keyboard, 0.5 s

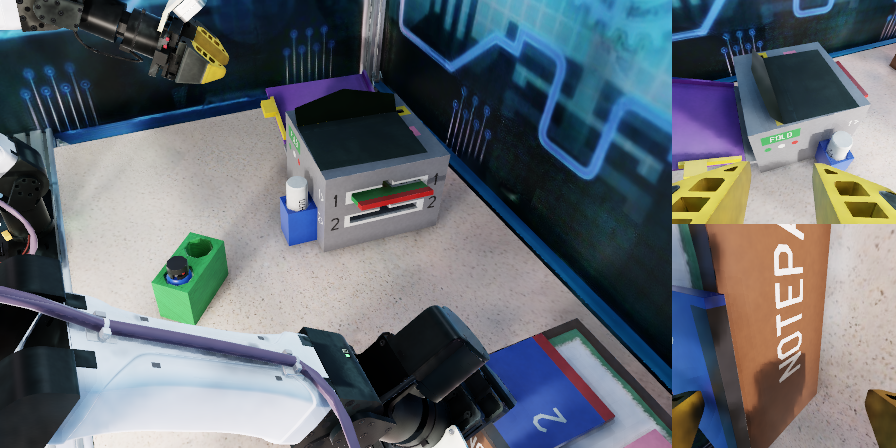R 153 572 300, 59 77 26, -70 64 -32, 91. L -161 397 783, 91 42 4, 4 0 -100, 33. Camera 658, 2 67 74, 100 -3 0

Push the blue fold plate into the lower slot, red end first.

R> d1 r1 s1
